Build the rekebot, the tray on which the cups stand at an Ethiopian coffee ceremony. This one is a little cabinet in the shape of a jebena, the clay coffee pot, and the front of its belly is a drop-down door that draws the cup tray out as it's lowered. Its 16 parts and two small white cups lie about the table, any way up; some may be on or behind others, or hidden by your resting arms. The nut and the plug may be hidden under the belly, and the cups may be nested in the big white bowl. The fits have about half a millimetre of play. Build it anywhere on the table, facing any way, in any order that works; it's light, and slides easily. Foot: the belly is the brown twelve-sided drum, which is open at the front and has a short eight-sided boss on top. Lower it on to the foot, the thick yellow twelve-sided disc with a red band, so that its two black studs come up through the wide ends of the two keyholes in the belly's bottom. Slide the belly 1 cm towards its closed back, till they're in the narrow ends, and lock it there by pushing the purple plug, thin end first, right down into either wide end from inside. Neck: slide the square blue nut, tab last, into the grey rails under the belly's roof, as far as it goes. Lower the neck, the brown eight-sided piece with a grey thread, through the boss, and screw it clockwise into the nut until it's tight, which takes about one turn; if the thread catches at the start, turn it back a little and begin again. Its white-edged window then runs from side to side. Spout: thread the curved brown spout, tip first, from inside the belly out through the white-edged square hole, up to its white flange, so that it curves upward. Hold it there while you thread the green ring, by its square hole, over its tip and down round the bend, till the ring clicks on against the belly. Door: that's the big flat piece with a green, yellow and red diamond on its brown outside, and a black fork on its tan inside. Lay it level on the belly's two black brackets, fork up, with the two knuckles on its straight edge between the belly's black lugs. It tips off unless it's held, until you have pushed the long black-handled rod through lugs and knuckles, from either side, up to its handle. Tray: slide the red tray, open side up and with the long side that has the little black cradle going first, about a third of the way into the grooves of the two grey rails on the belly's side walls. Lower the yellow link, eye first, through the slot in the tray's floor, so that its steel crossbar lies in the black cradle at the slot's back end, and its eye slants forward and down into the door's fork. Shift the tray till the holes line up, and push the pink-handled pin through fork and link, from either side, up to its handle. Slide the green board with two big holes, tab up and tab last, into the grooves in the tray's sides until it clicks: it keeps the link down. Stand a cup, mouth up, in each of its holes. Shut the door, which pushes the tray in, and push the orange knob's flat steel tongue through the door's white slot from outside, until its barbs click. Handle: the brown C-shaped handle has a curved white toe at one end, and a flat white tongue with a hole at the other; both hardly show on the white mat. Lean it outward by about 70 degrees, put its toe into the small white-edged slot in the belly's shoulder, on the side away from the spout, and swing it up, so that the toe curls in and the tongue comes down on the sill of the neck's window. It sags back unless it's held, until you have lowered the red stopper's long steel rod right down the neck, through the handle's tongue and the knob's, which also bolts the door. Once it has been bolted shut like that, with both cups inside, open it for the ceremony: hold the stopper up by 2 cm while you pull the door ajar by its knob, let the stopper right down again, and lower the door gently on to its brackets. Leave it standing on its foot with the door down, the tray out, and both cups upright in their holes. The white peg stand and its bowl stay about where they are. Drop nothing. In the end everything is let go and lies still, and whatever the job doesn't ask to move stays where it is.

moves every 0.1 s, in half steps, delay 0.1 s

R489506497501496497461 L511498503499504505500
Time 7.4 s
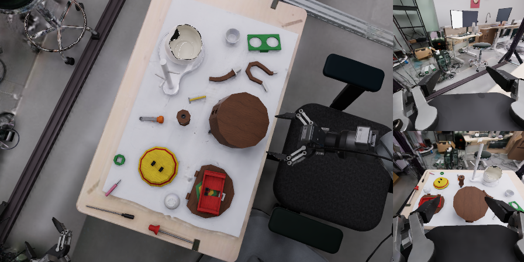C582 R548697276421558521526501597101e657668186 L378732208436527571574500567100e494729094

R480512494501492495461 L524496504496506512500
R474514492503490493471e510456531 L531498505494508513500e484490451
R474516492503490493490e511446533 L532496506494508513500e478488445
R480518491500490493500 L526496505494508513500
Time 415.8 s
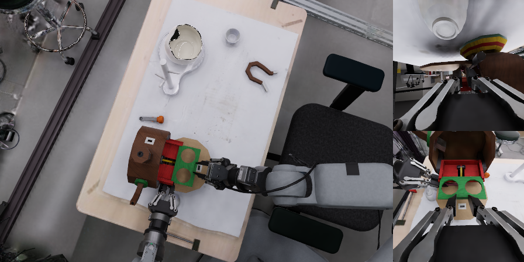C582 R499731253430570516523500597029e638646243 L480744245520547586403497524009e425643130

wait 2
R488500503
R477500505
R474500507
R484500505
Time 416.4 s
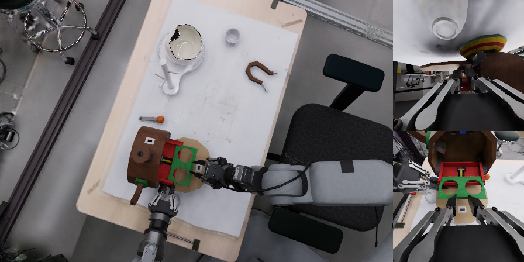C582 R496731254430570516523500597029e635646246 L480744245520547586403497524009e425643130

R486500504
R482500504
R480500505
R484500505
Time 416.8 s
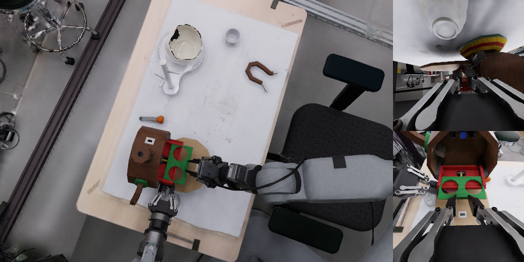C582 R493731254430570516523500597029e631645249 L480744245520547586403497524009e425643130

R488500503
R488500503
R488500503
R488500503
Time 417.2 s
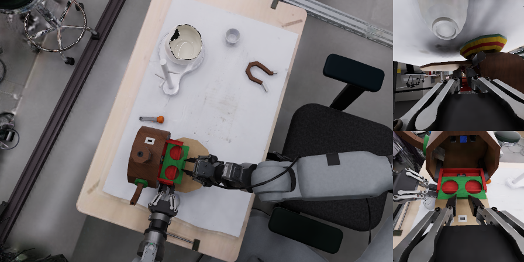C582 R490731255430570516523500597029e628644252 L480744245520547586403497524009e425643130

R489500502
R489500502
R490500503
R492500502
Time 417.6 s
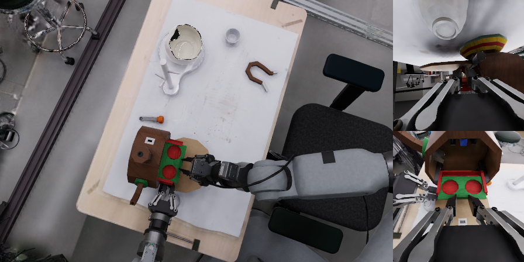C582 R488731256430570516523500597029e625644254 L480744245520547586403497524009e425643130

R492500502
R491500501
R491500501
R492500502
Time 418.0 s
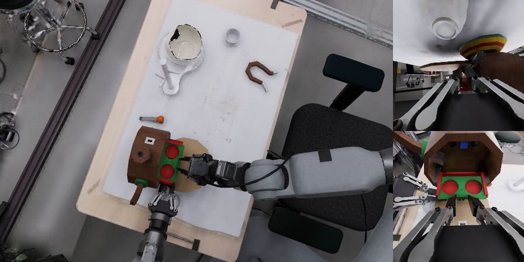C582 R486731256430570516523500597029e623643256 L480744245520547586403497524009e425643130

R492500502
R491500501
R489500502
R492500502
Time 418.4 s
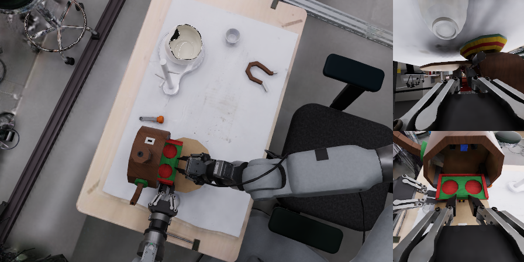C582 R485731256430570516523500597029e622643257 L480744245520547586403497524009e425643130

R496500500
hold
hold
hold
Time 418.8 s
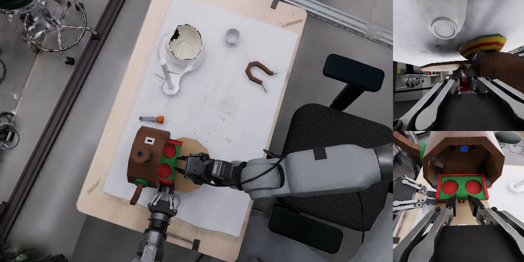C582 R484731257430570517523500597029e621643257 L480744245520547586403497524009e425643130

R497500499500500500514 L502500499500498500514
R497500499500500500513 L502500499500498500512
R498500501500500500511 L502500499500500500509
L496502500
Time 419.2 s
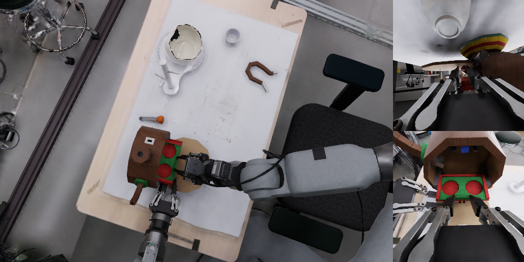C582 R484731256430570516523500597039e620643258 L481744245520547586403498524019e426643130

L494502501
L494502501
L494502501
L494502501
L493502500
L497502499
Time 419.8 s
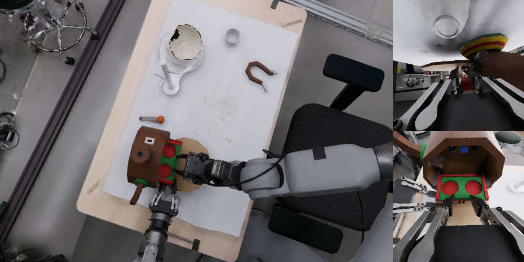C582 R484731257430570517523500597041e620643258 L481744245520547586403497524019e425643130

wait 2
L492500479
L488500458
L485502448
L488498453
